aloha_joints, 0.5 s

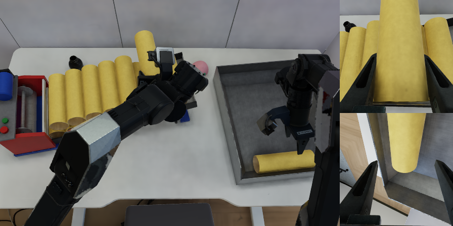R joints -1 134 -100 81 -11 -95, 291 -368 109, -39 -18 -90, 91 7 -40, 70. L joints -48 138 -125 39 53 -32, 445 33 232, 84 27 -48, 18 -96 -23, 54. Camera -7 3 863, 47 -2 -88, -2 -100 1
[-0.834, 2.416, -2.177, 0.680, 0.919, -0.552, 0.56, -0.014, 2.333, -1.738, 1.418, -0.188, -1.655, 0.72]

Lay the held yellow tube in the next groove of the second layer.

[-0.835, 2.394, -1.885, 0.411, 0.921, -0.549, 0.43, 0.006, 2.259, -1.453, 1.154, -0.173, -1.644, 0.72]
